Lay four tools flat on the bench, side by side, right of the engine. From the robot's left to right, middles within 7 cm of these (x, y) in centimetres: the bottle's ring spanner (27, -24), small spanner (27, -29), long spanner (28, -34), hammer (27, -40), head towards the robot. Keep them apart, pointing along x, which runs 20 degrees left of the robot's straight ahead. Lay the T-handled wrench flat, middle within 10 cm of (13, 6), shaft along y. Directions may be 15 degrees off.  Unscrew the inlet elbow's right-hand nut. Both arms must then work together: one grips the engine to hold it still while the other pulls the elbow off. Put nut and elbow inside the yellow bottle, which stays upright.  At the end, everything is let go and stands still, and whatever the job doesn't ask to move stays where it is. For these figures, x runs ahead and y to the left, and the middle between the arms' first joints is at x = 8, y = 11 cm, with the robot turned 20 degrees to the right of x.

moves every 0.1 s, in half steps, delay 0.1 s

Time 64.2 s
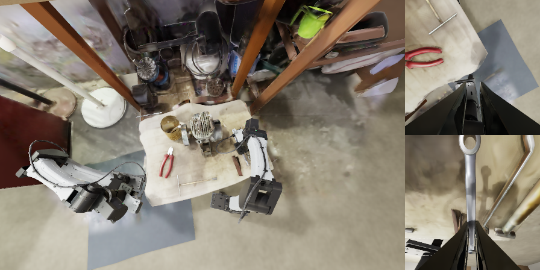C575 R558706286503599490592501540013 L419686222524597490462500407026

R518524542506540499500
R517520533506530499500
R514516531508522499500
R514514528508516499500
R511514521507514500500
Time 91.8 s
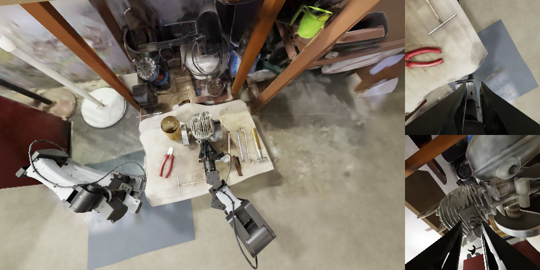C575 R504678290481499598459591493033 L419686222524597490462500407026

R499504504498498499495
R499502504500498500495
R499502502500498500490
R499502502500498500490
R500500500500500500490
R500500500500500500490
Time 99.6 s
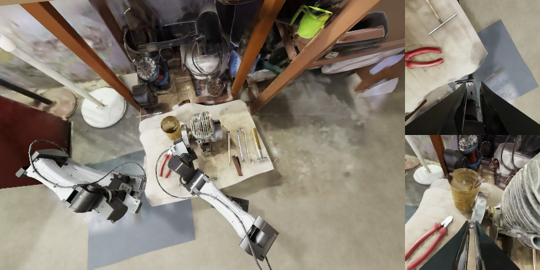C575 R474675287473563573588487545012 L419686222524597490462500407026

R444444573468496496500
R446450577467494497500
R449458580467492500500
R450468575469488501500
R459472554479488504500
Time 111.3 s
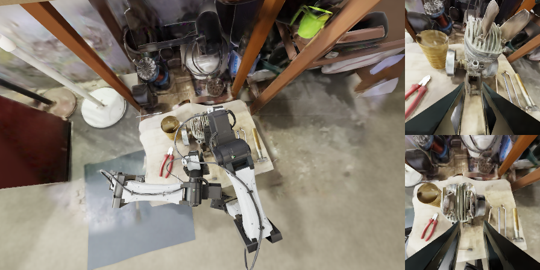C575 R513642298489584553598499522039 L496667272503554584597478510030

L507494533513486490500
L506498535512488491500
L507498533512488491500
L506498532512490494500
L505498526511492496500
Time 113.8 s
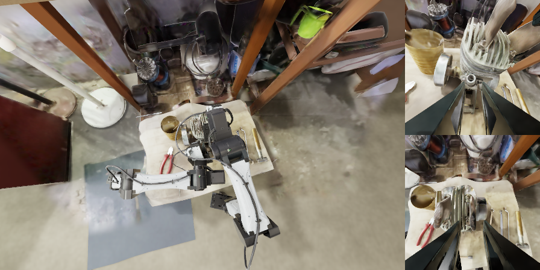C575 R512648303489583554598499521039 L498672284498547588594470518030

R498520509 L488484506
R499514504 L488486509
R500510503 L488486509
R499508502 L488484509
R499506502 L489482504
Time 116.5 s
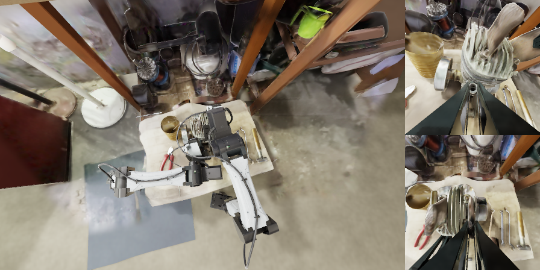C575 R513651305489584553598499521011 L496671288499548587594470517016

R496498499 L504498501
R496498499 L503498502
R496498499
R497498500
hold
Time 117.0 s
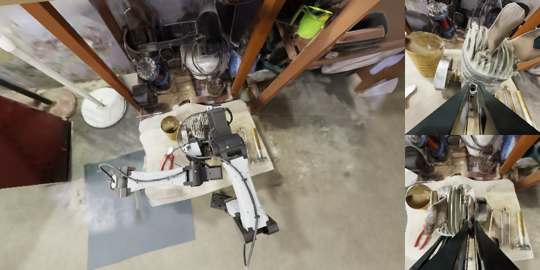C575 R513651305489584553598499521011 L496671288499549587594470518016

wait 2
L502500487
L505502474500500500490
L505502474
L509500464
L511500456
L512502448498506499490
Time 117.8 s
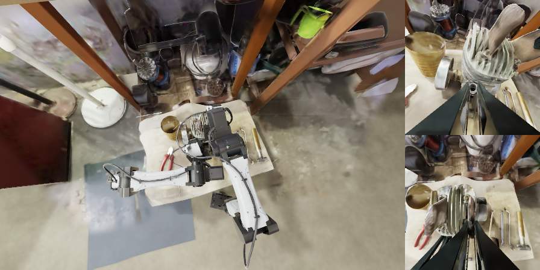C575 R513651305489584553598499521011 L496671287496548588593470521016

L510500450497508498490
L511502446496510499490
L513502440494510498490
L514502435494510498490
L516502429494510498490
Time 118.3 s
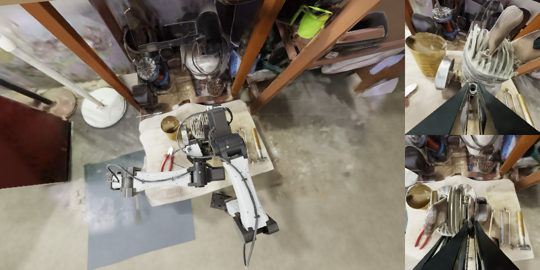C575 R513651305489584553598500521011 L496671287494546589593470522016

L516502427493512500490
L516502427491512498490
L515502428491514498490
L514500433491514498490
L500504470491506498490
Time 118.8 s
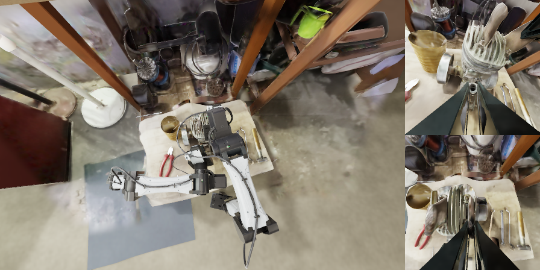C575 R513651305489584553598500521011 L499671279499546589594470517016

L490504500493498500490
L486504505492496501490
L488502503493496500490
L490500503
L493496502
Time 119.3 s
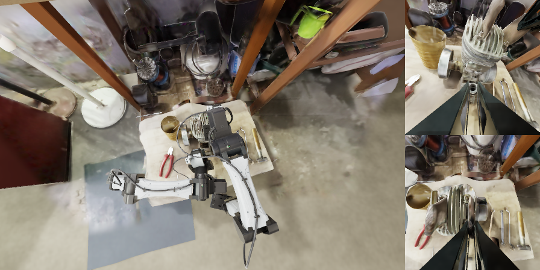C575 R513651305489584553598500521011 L499672276499548588594470517016

L494494501
L496492502
L496494502
hold
hold
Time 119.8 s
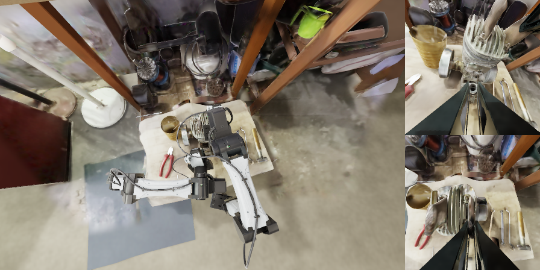C575 R513651305489584553598500521011 L499671277499549587593469518016

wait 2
R500500500500500500530 L480496497494506508490
R500500500500500500530 L460488497488512513490
R500500500499502502521 L452482501480520520490
R501496498499508504500 L454480508473526525490
R502496497501508506500 L456492514471534531490
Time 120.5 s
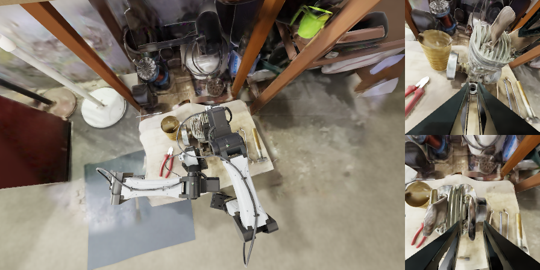C575 R512651305489584552597497525039 L492667277501554584595474515016

R502500497499508504500 L461506515469538534490
R502500497499506504500 L459510517468544536490
R502500497499506504500 L463510519466546535490
R505482484 L463508525466550532490
R505464471 L465506529465552529490
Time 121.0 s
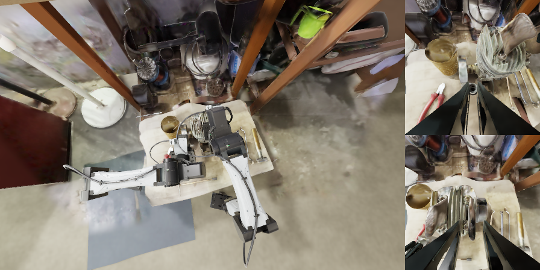C575 R512651305489584552598499522039 L481663284507570571599489500016

R507442460 L463508535465554526490
R507424460506500502500 L464510538463556525490
R507420458507498500500 L466512542465556523490
R506422459509498502500 L470514543465558523490
R502444471509498502500 L474514541466558525490
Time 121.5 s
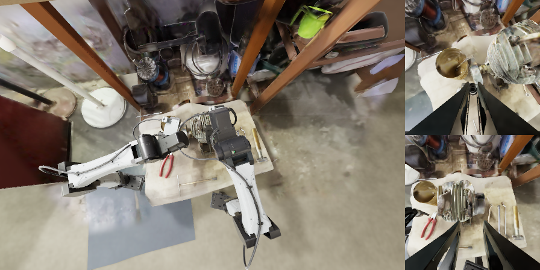C575 R514643298490586550598500520039 L468661296511584553598500478016

R499466482507498500500 L482504544468560519490
R497482488 L490508546468560516490
R498488489 L496524545469558517490
R500486490 L511530528476548512490
R499488492 L517530523480546507490
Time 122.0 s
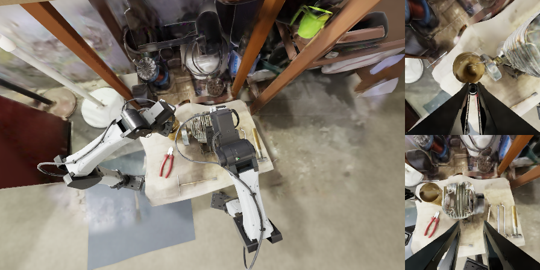C575 R514638296489585551598501521039 L457661306510594533588506454016

R499488492 L516526522481542505490
R502490494 L512526527482538504490
R504492495 L514526521485532503490
R503496500 L518526516487528500490
L522528514490524500490
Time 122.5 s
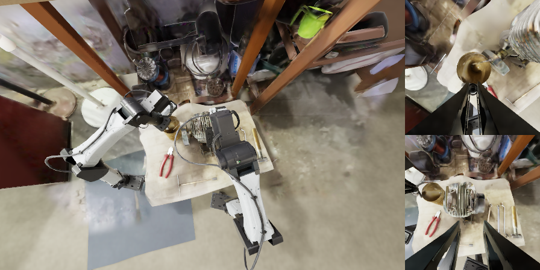C575 R514637295488584552598501521039 L454663311510597522578506438016

L519530515490522500490
L519532515490520500490
L518532516490520500490
L519530515490518500490
L522526511491514498490
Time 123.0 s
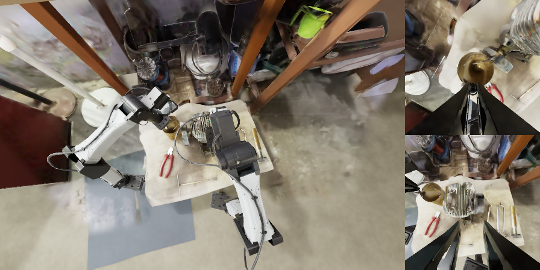C575 R514637295488584553598500521039 L453665313511598518572505430016

L521522509491510498490
L522518507492508497490
L522518507494506498490
L522520507494506498490
L522520507494506498490
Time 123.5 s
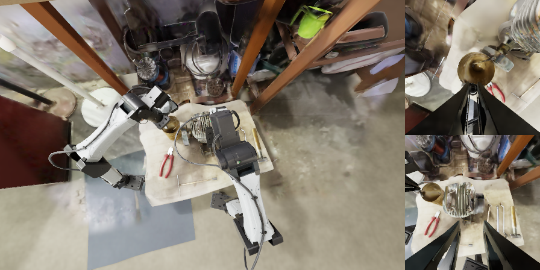C575 R514637295488584553598500521039 L453666313511598517569504428016

L519518505494504498490
L513508502
L509500502
L504496501
hold
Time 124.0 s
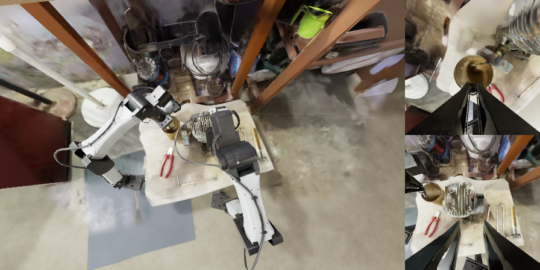C575 R514637295488584553598500521039 L456668314512598513568502427016

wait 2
L503526502501498498490
L504554501502496497490
L496580492498496499490
L489572482497494500490
L489536482501494498490
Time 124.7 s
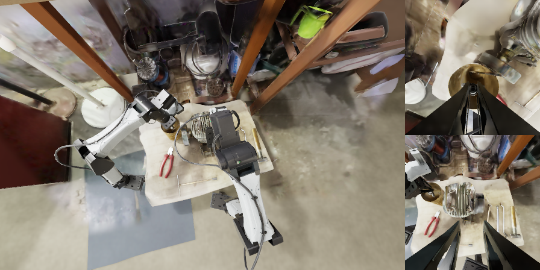C575 R514637295488584553598500521039 L458679316514598515568502427016

L491520483502494497490
L492516484504494495490
L492520484502494497490
L491514483
L492510484
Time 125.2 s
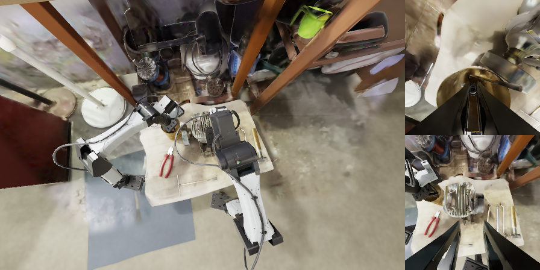C575 R514637295488584553598500521039 L458687316515598516570501428016

L492506487
L491508486
L491508486
L492504484
L494504485
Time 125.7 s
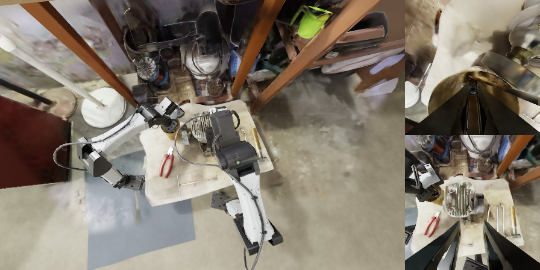C575 R514637295488584553598500521039 L458691316515598516570501429016

L492506487
L492502487
L491500486
L494496485
L494498485
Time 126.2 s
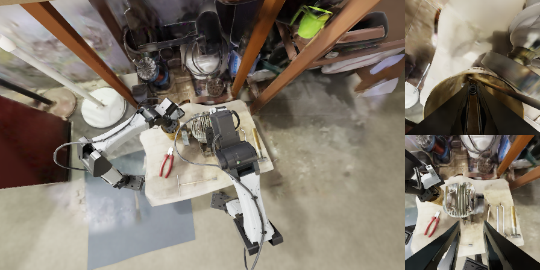C575 R514637295488584553598500521039 L458692316515597516570501429016

L492498487500496500514
L492498487500496500513
L493494490500498500510
L496494492
L499496494
L499500494
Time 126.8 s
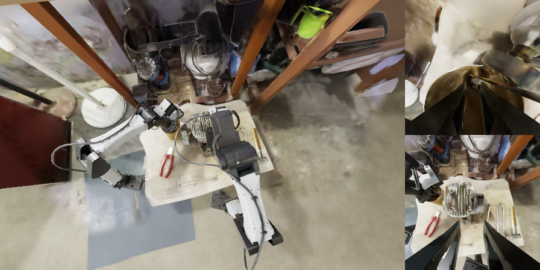C575 R514637295488584553598500521039 L457691315515597517571501430027

L498500496
hold
hold
hold
hold
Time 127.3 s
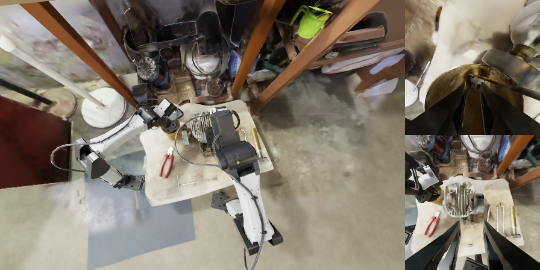C575 R514637295489584553598500521039 L457691315515597517571501430027

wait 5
L500470497
L498442496502500497500
L505402504508500493500
L510374510514500488500
L512376511514500488500
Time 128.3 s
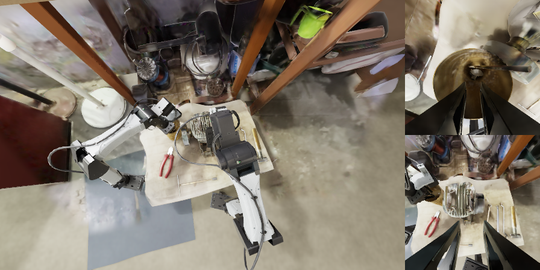C575 R514637295489584553598500521039 L454684312512598514571501430027

L507388510511500488500
L509430512509498492500
L510464513508498493500
L509486512
L507490510
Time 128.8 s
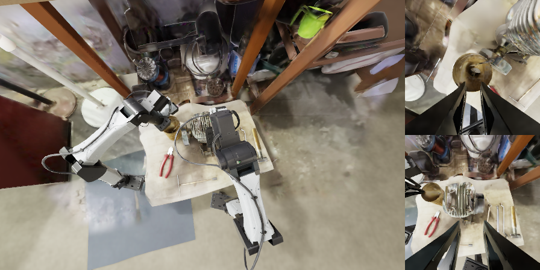C575 R514637295489584553598500521039 L455669312517597518571501430027

L507490510
L507490510
L506492509
L504496508
L504500505
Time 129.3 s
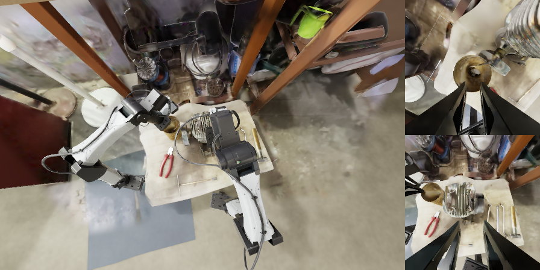C575 R514637295489584553598500521039 L455667312518596519571501430027

L502504504
L500508503
L499508502
L499508502
L499508502
L499508502
L499508502
L500506500
L500504500
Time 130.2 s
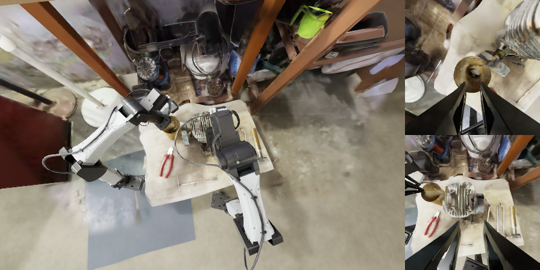C575 R514637295489584553598500521039 L456667313518596520571501430027

hold
hold
hold
hold
hold
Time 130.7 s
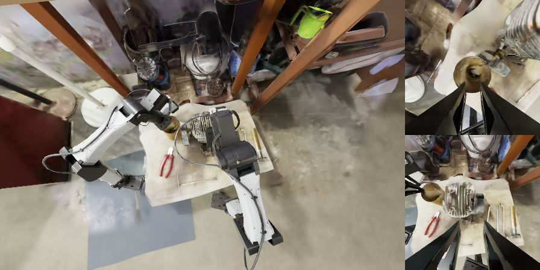C575 R514637295489584553598500521039 L456667313518596520571501430027

hold
hold
hold
hold
hold
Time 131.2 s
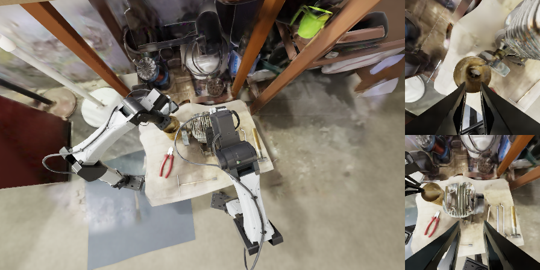C575 R514637295489584553598500521039 L456667313518596520571501430027

hold
hold
hold
hold
hold
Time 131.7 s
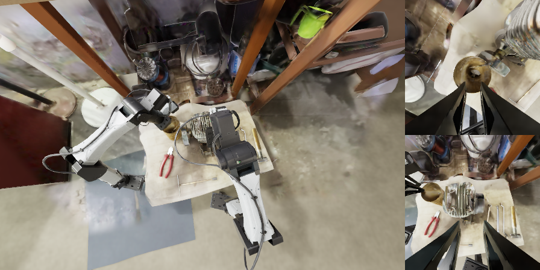C575 R514637295489584553598500521039 L456667313518596520571501430027

done
